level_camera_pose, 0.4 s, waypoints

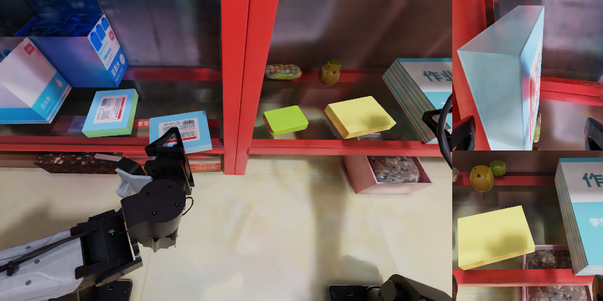R 380 234 206, 2 56 83, 100 -1 -2, 98. L -104 348 223, 0 16 99, -3 -99 16, 81. Camera 375, 0 85 52, 100 0 0
R595559301502556583600499498098 L474587306500516599497401516081

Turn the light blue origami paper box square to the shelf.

L475589307502518598501402518012
